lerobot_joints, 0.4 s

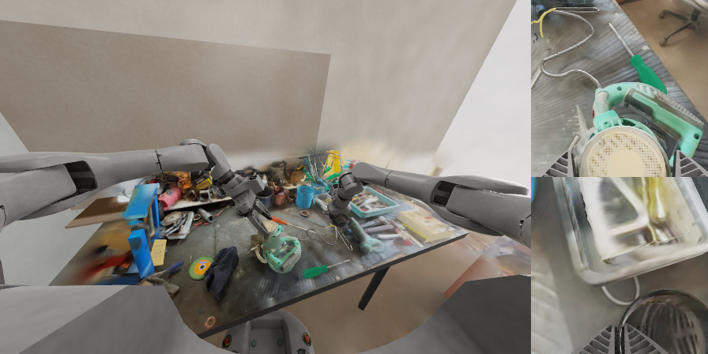R joints -20 -50 -75 -69 104 -51 -38, 430 -373 37, 40 -15 -90, -6 -99 14, 4. L joints 7 53 84 -106 -37 31 -60, 226 4 185, -10 -58 -81, -98 18 0, 77. Base. Camera -228 27 631, 89 -2 -45, -2 -100 1
{"right_j1.pos": -19.7, "right_j2.pos": -49.7, "right_j3.pos": -75.4, "right_j4.pos": -69.3, "right_j5.pos": 104.0, "right_j6.pos": -51.0, "right_j7.pos": -38.3, "right_grip.pos": 3, "left_j1.pos": 7.4, "left_j2.pos": 53.4, "left_j3.pos": 83.9, "left_j4.pos": -105.7, "left_j5.pos": -36.6, "left_j6.pos": 31.1, "left_j7.pos": -60.3, "left_grip.pos": 64, "forward.pos": 0.0, "left.pos": 0.0, "turn_left.pos": 0.0}

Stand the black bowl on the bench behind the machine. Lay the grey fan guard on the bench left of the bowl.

{"right_j1.pos": -19.6, "right_j2.pos": -49.6, "right_j3.pos": -75.6, "right_j4.pos": -68.8, "right_j5.pos": 103.9, "right_j6.pos": -51.2, "right_j7.pos": -38.2, "right_grip.pos": 0, "left_j1.pos": 7.2, "left_j2.pos": 53.1, "left_j3.pos": 84.1, "left_j4.pos": -105.3, "left_j5.pos": -36.4, "left_j6.pos": 31.3, "left_j7.pos": -60.8, "left_grip.pos": 56, "forward.pos": -0.1, "left.pos": 0.0, "turn_left.pos": 0.0}
